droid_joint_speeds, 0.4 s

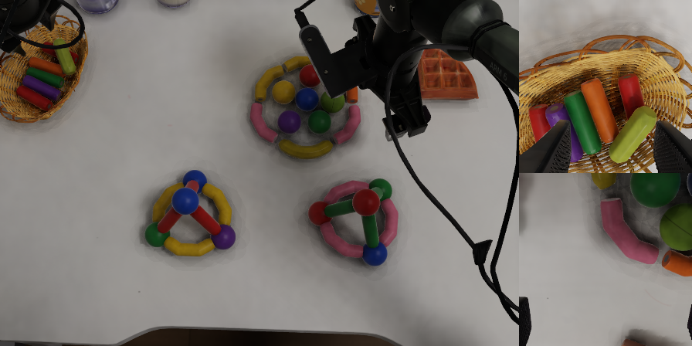R joints 23 121 -89 -2 63 -85, 373 -140 85, -2 -1 -100, 92 38 -2, 89. L joints -2 126 -98 9 59 -58, 467 329 94, 12 13 -98, 78 -62 1, 46. Camera -2 4 805, 36 1 -93, 2 -100 -1

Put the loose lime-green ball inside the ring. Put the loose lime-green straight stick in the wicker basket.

[-0.11, -0.27, 0.29, 0.00, -0.02, -0.11, 0.10, 0.04, -0.29, 0.25, -0.13, -0.20, 0.09, 0.10]
